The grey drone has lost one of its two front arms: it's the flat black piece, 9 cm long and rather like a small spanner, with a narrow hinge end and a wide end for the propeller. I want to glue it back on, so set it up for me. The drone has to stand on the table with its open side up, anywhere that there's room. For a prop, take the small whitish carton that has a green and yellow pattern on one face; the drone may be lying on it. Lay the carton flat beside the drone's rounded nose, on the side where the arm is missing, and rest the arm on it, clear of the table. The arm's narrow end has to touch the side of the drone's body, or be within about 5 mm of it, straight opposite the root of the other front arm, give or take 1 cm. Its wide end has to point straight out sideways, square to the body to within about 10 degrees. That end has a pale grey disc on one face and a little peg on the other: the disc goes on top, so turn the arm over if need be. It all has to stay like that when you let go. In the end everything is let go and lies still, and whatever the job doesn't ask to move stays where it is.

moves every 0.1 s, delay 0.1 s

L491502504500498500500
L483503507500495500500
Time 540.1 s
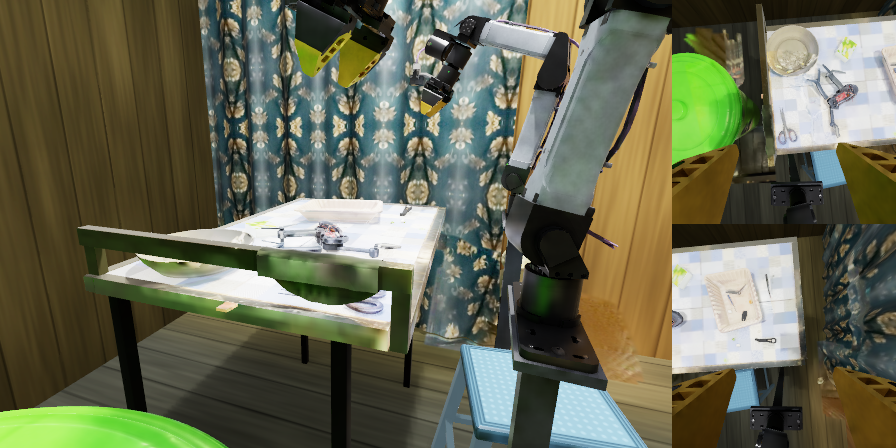C513 R566480529451586516536503593093 L497479368456588519540500592093

L462508518501489500500
L445509528502484502500
L432510537503480506500
L428511541504477508500
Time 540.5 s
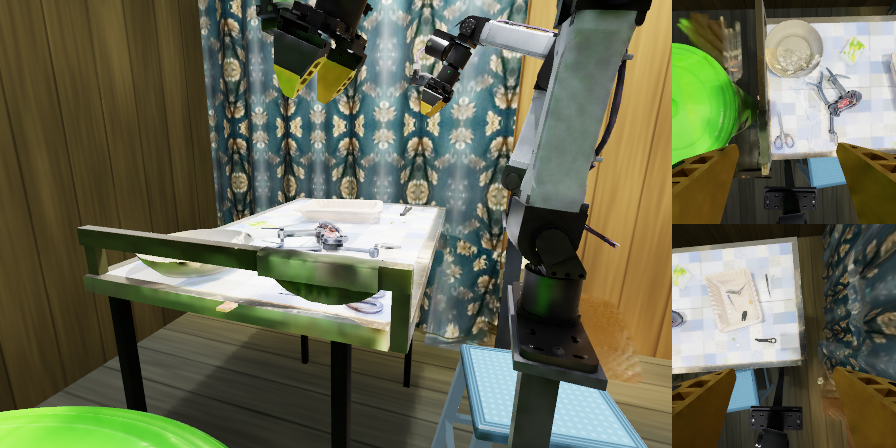C513 R566480529451586516536503593093 L487485374460590515533499594093

L431512545505475511500
L434512549506474512500
L440515553507474513500
L443517556508474514500
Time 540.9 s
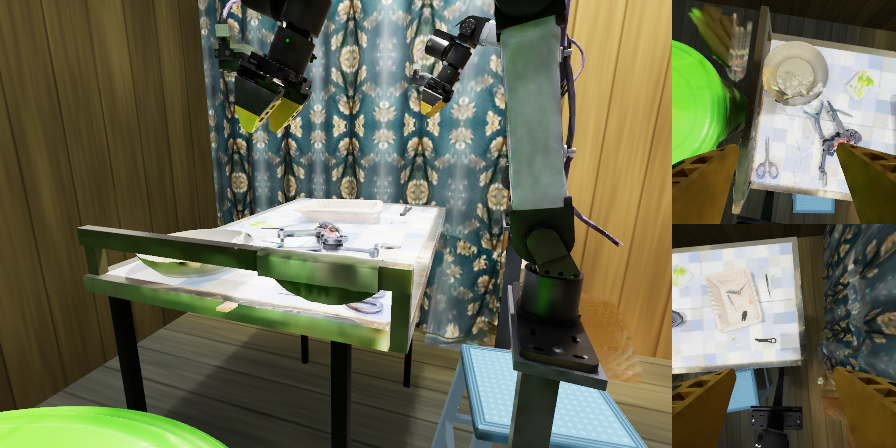C513 R566480529451586516536503593093 L467496392455589507513499599093

L449521558509474515500
L453523560510474515500
L460525562511475516500
L464526563512475516500
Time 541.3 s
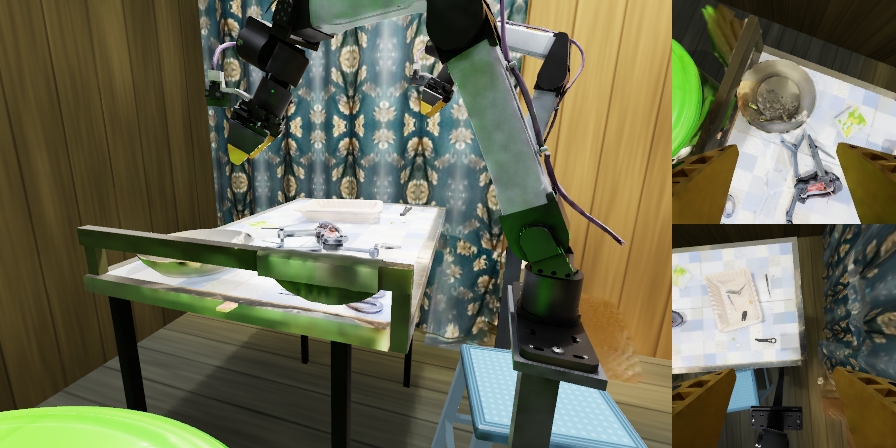C513 R566480529451586516536503593093 L455509412448585501493494600093

L471529564513476517500
L475530564515476517500
L483534563516477517500
L488535562517478518500
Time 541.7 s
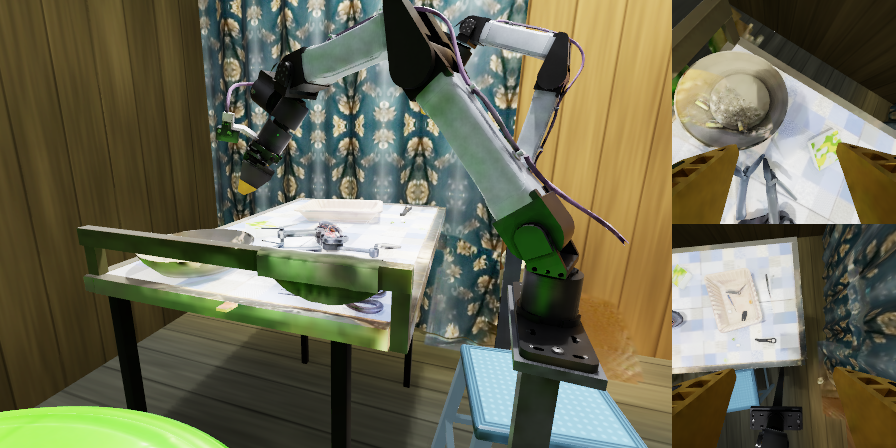C513 R566480529451586516536503593093 L451524433439580498477484596093

L494535560517479518500
L497534558518479518500
L497523545516482516500
L496514532513485513500
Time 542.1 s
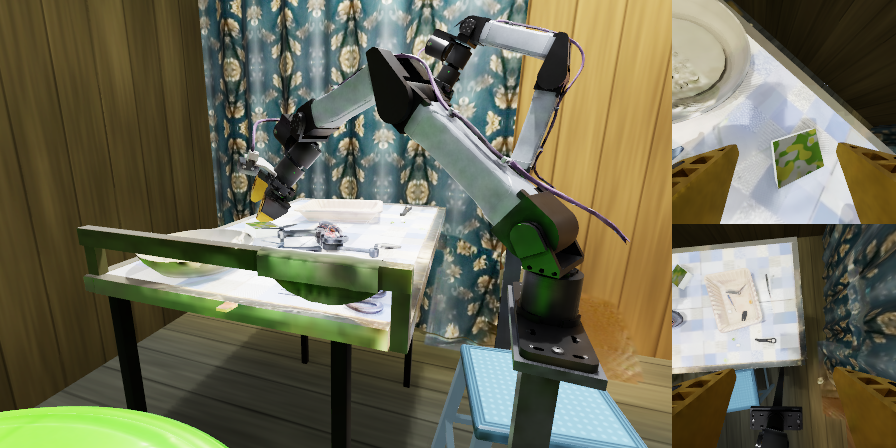C513 R566480529451586516536503593093 L453540452431573498466470589093

L493501515510488510500
L490492507507491509500
L491491501504494507500
L491493500502495506500
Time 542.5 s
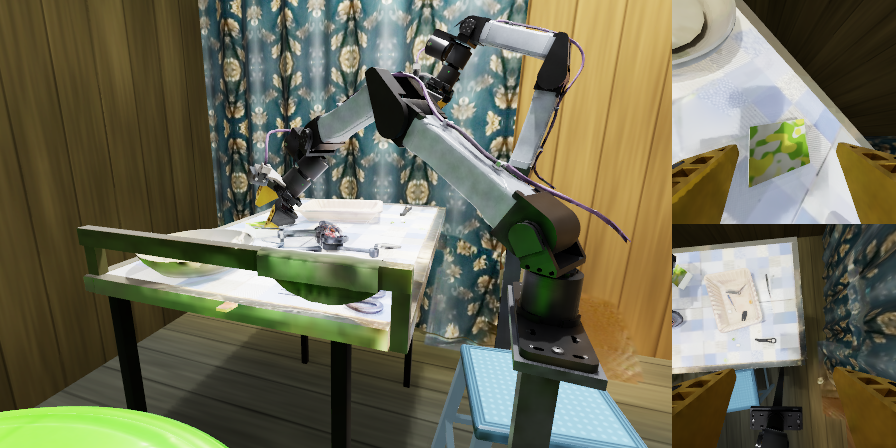C513 R566480529451586516536503593093 L453542456428569498462462584093

L492494500502496505500
L493495500501496505500
L493495500501497505500
L493496500501497504500
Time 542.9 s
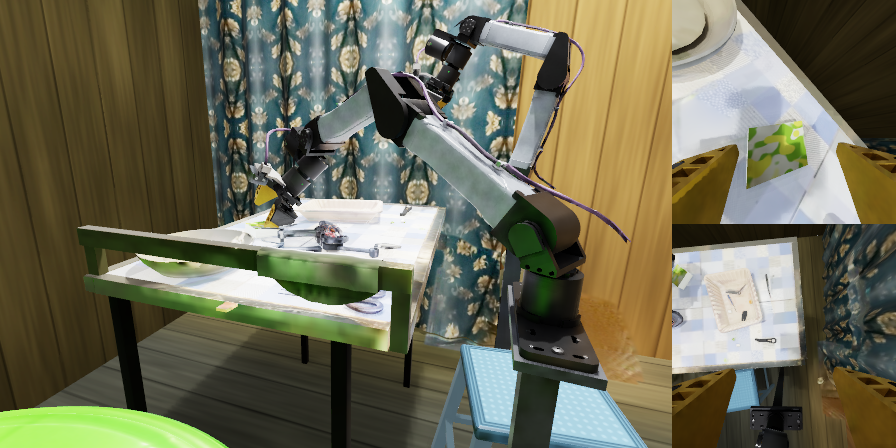C513 R566480529451586516536503593093 L453541456427569498461462584093

L493496500501497504500
L494496500501497504500
L495496500501497504500
L494496500501497504500
L494496500501497504500
L494496500501497504500
L494496500500497504500
L494497500500497504500
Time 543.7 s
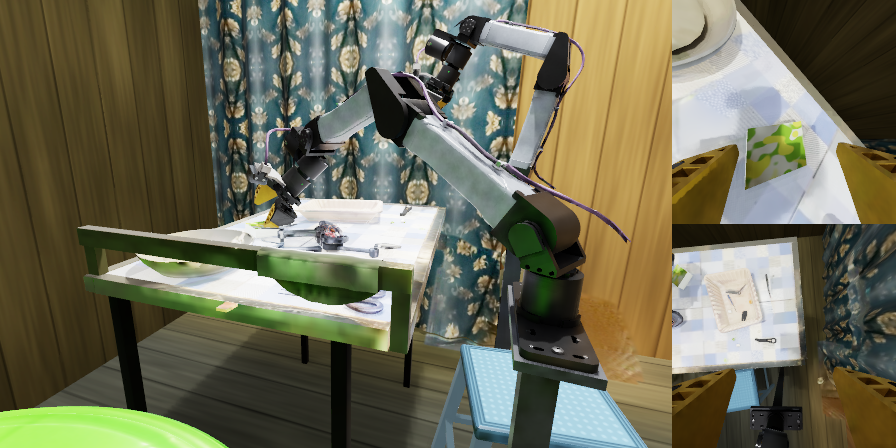C513 R566480529451586516536503593093 L453541456427568498461461584093

L495497500500497503500
L496501499500498503500
L496502499500498502500
L497503498
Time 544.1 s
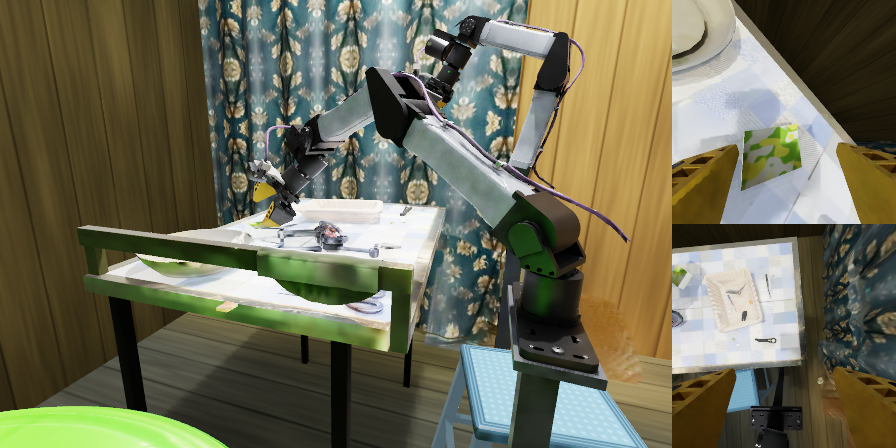C513 R566480529451586516536503593093 L452539457426567499462459583093

L498503498
L498503498
L498503498
L498503498
L498503498
L498503498497502501493
L498502498496505501493
L500501499494513501500
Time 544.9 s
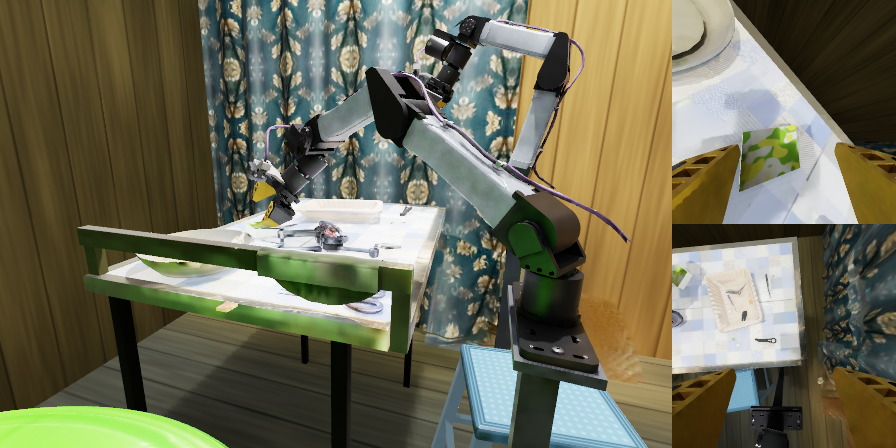C513 R566480529451586516536503593093 L451540457425566499462459583086

L501497499491520500500
L500485502492525500500
L496464508496527502500
L495461508497528502500
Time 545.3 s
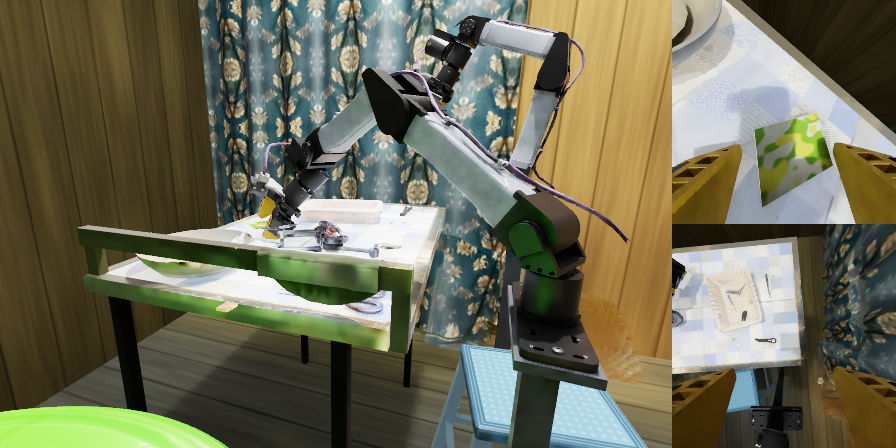C513 R566480529451586516536503593093 L453547455428570503476472593086

L497463509496529502500
L500468510495531502500
L501471511495531502500
L502473511495532501500
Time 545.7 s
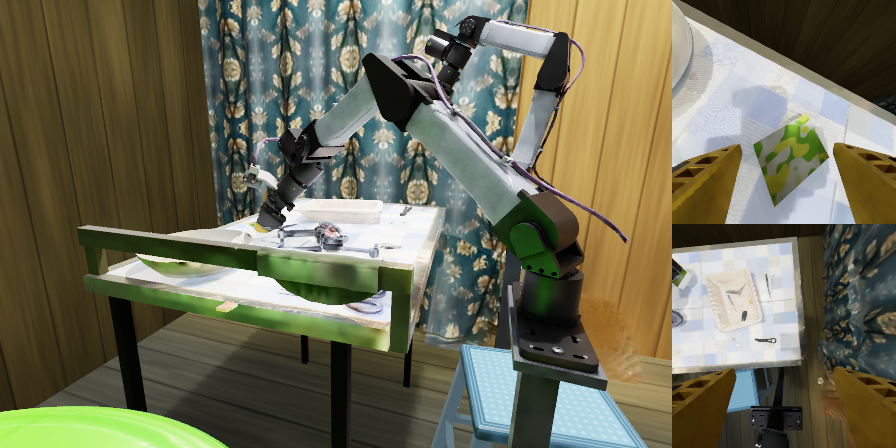C513 R566480529451586516536503593093 L453545455432572514499480598086

L501472511495532501500
L502471510496532502500
L503470509496532502500
L504470509496532502500
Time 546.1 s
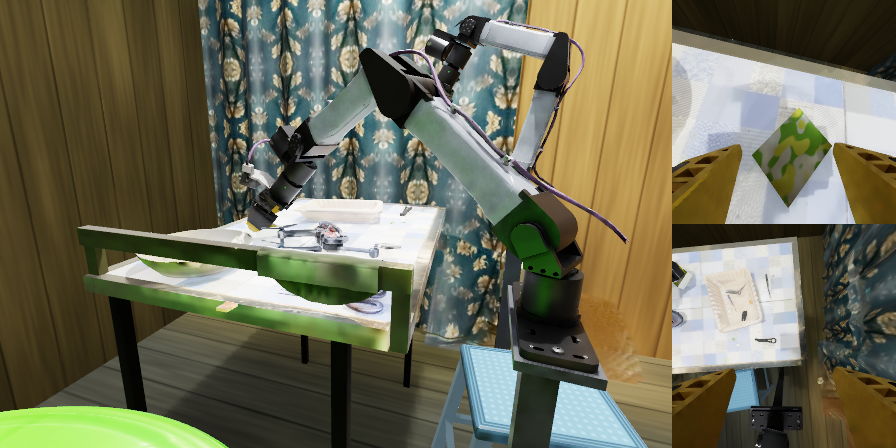C513 R566480529451586516536503593093 L452545455439575525524488596086

L504470510496532502500
L505470509495532501500
L505468509495533501500
L506470509495533500500
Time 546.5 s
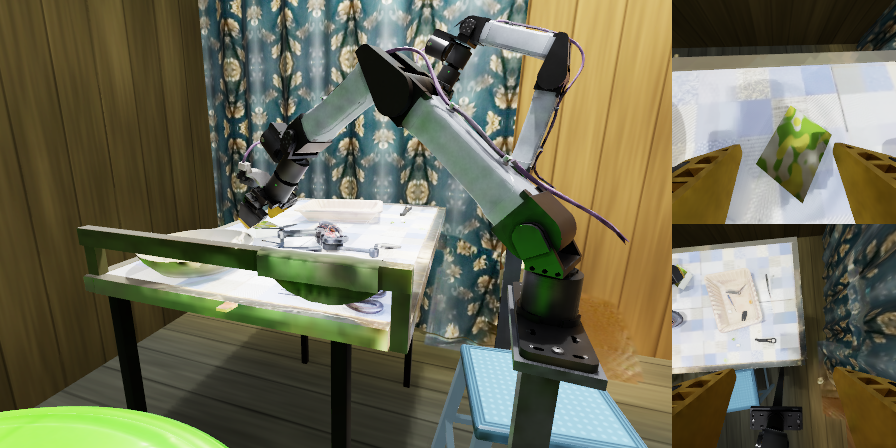C513 R566480529451586516536503593093 L451543456447578534547494588086

L508478507493533499500
L510487505492532498500
L512497503490532496500
L514515501490529495500
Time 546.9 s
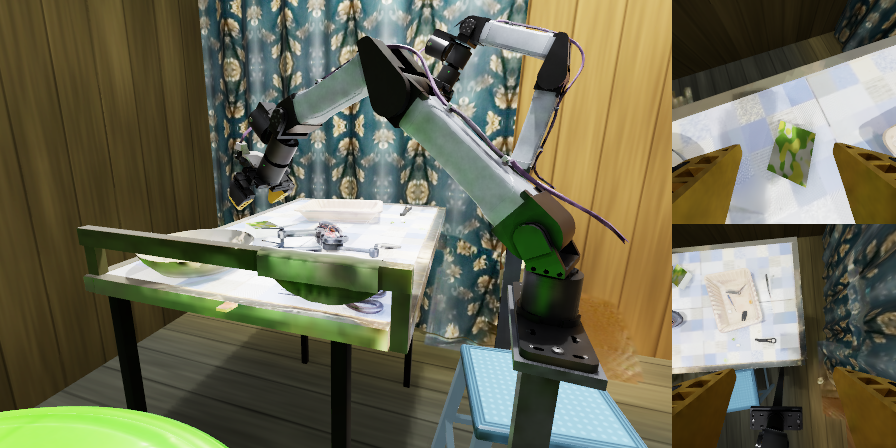C513 R566480529451586516536503593093 L450534458453578542568501573086

L516527499491525493500
L516532498493518493500
L513528501497513495500
L510521503500509496500
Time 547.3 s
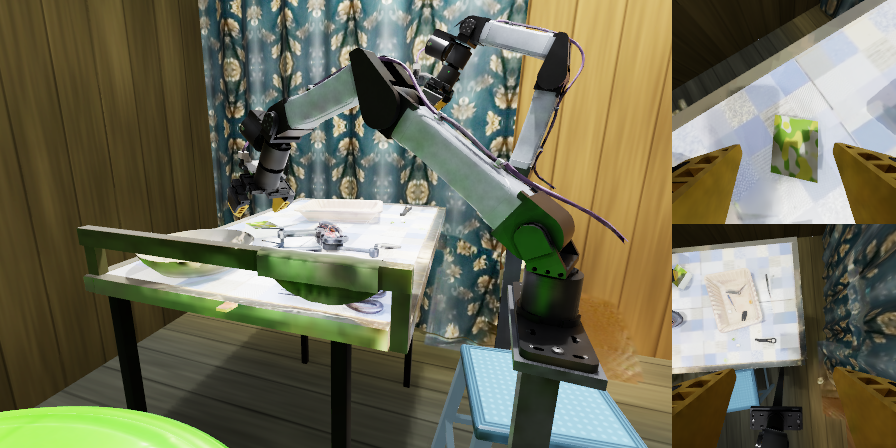C513 R566480529451586516536503593093 L452542457463583542579504562086

L509514503501507497500
L506512504502506498500
L504512505503506498500
L504512506503506498500
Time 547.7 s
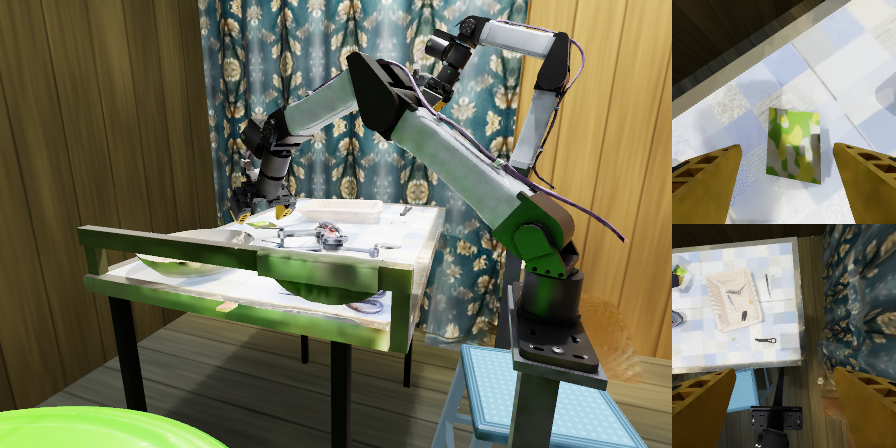C513 R566480529451586516536503593093 L453545456465584541580504560086

L504513506503505498500
L504513505503505498500
L505514505503505498500
L505514505503505498500
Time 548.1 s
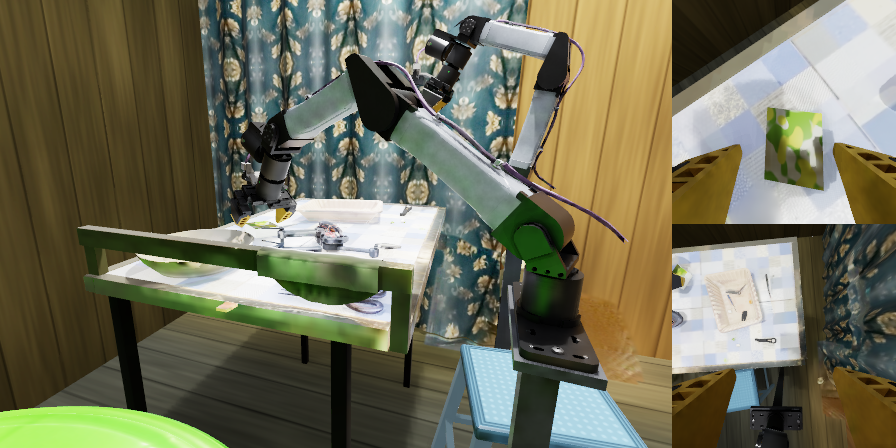C513 R566480529451586516536503593093 L453547456465584541580504560086

L504512505503505498500
L504509505503505498500
L504507505503505498500
L505507505503505498500
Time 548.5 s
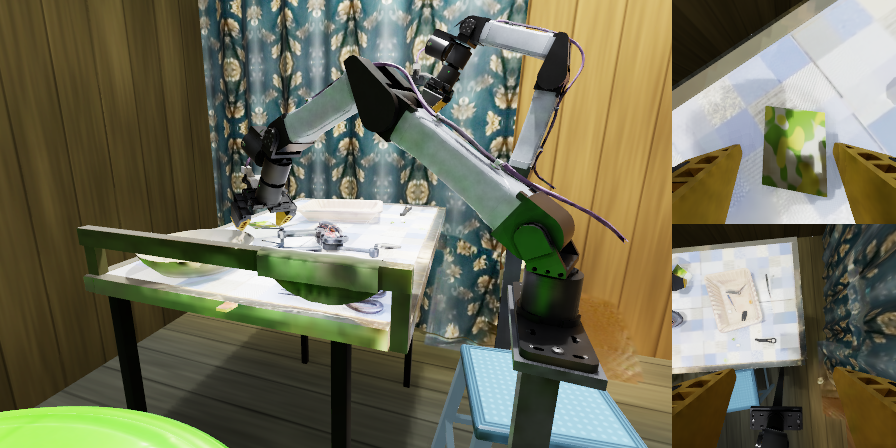C513 R566480529451586516536503593093 L453549456464584541580504560086

L505507505502505498500
L505507504502505497500
L505506504502505497500
L505505505503505498500
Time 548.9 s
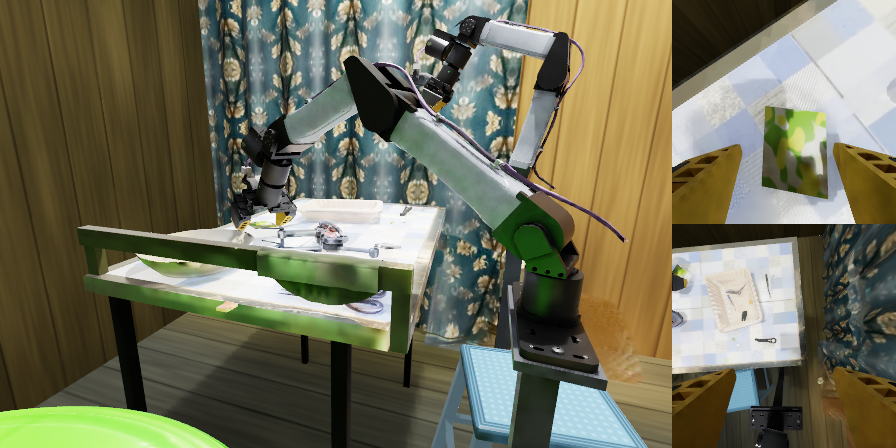C513 R566480529451586516536503593093 L453549456464584541580504560086

L505504505503505498500
L505503505503505498500
L505503504503505498500
L505503505503505498500
L505503504503505498500
L505503505503505498500
L505503505503505498500
L505503505503505498500
L505503505503505498500
L505503505503505498500
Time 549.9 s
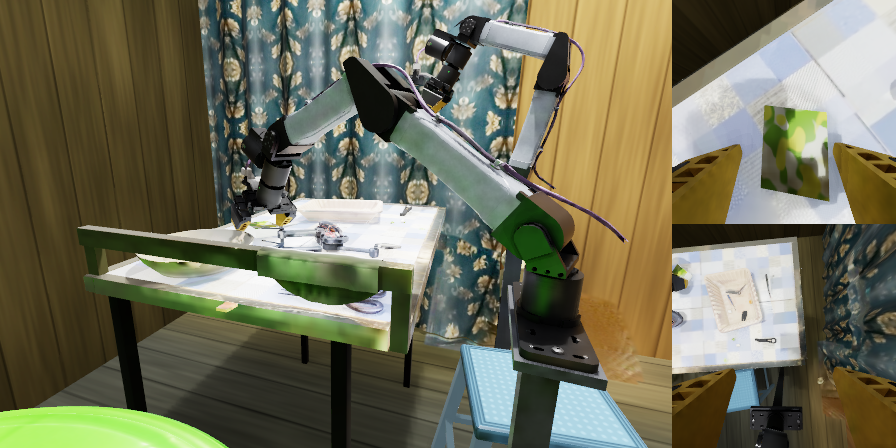C513 R566480529451586516536503593093 L453550456465584541580504560086

L504502504502504498500
L502502502501503498500
hold
hold
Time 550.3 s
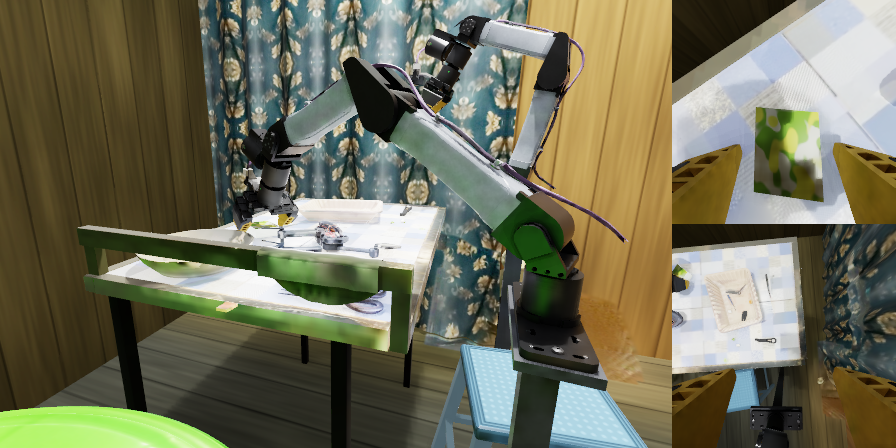C513 R566480529451586516536503593093 L454550457468584544582502557086

hold
hold
L500498500
L500497500
